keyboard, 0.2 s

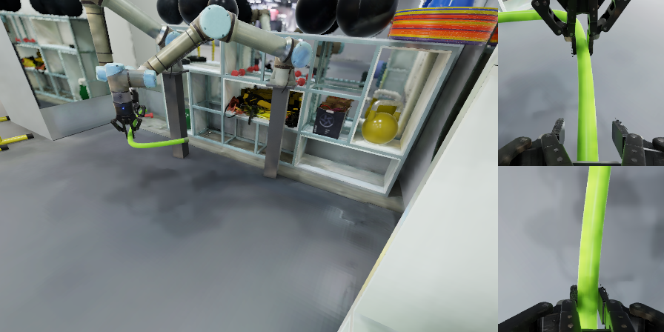R -554 476 1018, 0 100 0, 92 0 39, 24. L -606 468 1170, 19 74 -64, -96 0 -28, 55. Camera 890, 3 52 86, 100 -6 0

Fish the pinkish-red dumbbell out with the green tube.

R> x24 L> d1 f6 s5 x40
